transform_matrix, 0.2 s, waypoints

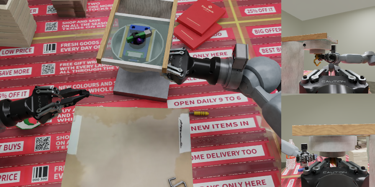R 575 -21 244, 25 97 6, 97 -25 0, 15. L 509 121 217, 8 -98 17, -100 -8 -1, 14. Camera 126 24 840, 51 -6 -86, -11 -99 0
right matrix: -0.010 0.968 0.250 0.575 -0.057 -0.250 0.967 -0.021 0.998 -0.005 0.057 0.244; gripper: 0.015
left matrix: -0.020 -0.996 0.081 0.509 0.172 -0.084 -0.982 0.121 0.985 -0.006 0.173 0.217; gripper: 0.014

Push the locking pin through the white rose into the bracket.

right matrix: -0.012 0.968 0.250 0.580 -0.053 -0.250 0.967 -0.023 0.998 -0.002 0.055 0.244; gripper: 0.000
left gripper: 0.000
